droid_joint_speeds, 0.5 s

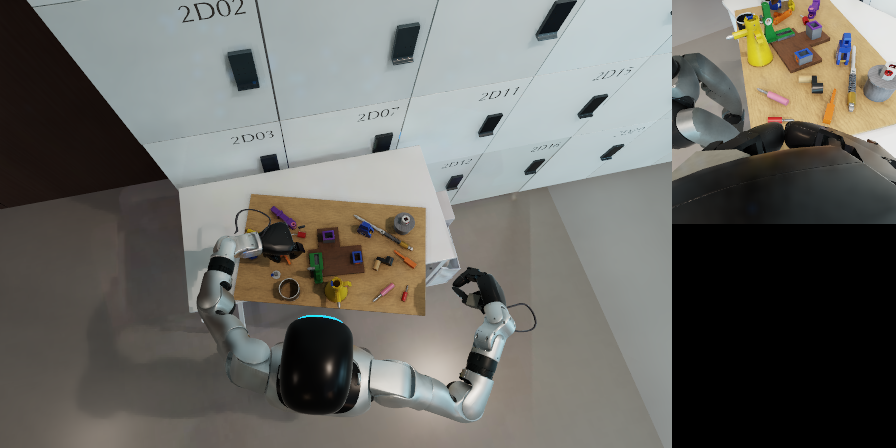R joints 15 -60 -28 0 10 18 39, 237 -317 156, 15 80 -58, 97 -23 -7, 0, tips -25 84 130, -23 89 123, -55 42 57. L joints -49 47 -45 45 47 -61 6, 302 133 75, -27 -12 -96, 24 -97 5, 24, tips 26 66 128, 31 99 126, 56 43 50. Camera -14 -21 1181, 36 2 -93, 8 -100 1

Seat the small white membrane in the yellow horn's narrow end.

[0.00, 0.00, 0.00, 0.00, 0.00, 0.00, 0.00, 1.00, 0.000, 0.000, 0.000, 0.000, 0.000, 0.000, 0.000, 0.000, 0.000, -0.03, -0.01, -0.11, 0.18, 0.28, -0.18, 0.31, 0.78, 0.000, 0.000, 0.000, 0.000, 0.000, 0.000, 0.000, 0.000, 0.000]
